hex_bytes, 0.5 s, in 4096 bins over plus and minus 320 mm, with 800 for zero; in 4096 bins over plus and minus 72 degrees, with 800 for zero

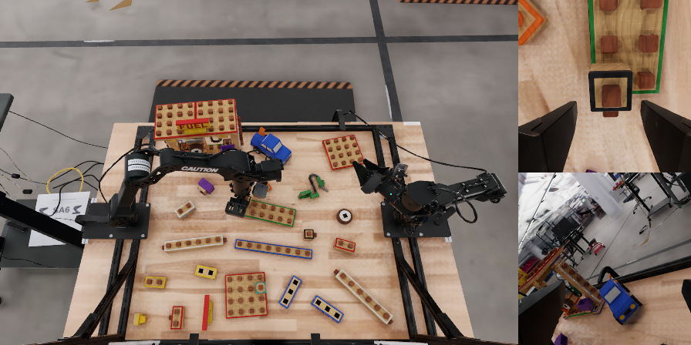R 298 846 416, -61 5 79, 60 68 42, 80. L -67 984 363, 0 100 0, -26 0 -97, 43. Camera 1050, -1 91 42, 100 1 0

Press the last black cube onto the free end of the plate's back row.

8008008008008008000007797CD7A27EE80A87F4D6
